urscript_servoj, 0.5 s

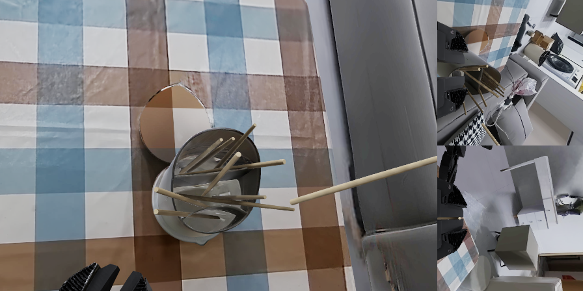R joints 3 -65 19 -125 -53 12 30, 374 -85 417, 32 90 -29, 92 -37 -14, 3. L joints 37 22 -7 -102 43 -5 -26, 300 149 200, 80 -54 -26, -32 -76 57, 18. Camera 297 206 709, 25 -31 -92, -8 -95 30
servoj([0.0520, -1.1323, 0.3325, -2.1803, -0.9175, 0.2022, 0.5190]) # right
rq_move(246) # right
servoj([0.6485, 0.3924, -0.1275, -1.7792, 0.7437, -0.0901, -0.4544]) # left
rq_move(199) # left

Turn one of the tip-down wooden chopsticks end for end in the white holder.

servoj([-0.0025, -0.9725, 0.4705, -2.0459, -0.7370, 0.1686, 0.5573]) # right
rq_move(255) # right
rq_move(197) # left
